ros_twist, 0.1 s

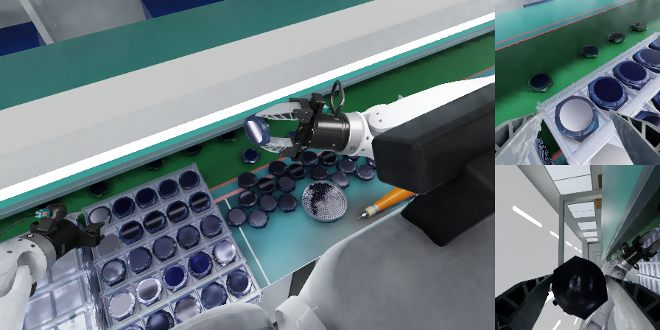R 317 -7 352, 36 92 17, -3 19 -98, 54. L 445 354 103, 61 -45 -65, -61 -79 -2, 69. Camera 21 171 727, 51 -27 -82, -46 -89 0

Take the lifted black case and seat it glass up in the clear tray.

right_twist: {linear: {x: 0.000, y: 0.000, z: 0.000}, angular: {x: 0.00, y: 0.00, z: 0.00}}
right_gripper: {position: 0.013}
left_twist: {linear: {x: 0.000, y: 0.000, z: 0.000}, angular: {x: 0.00, y: 0.00, z: 0.00}}
left_gripper: {position: 0.069}
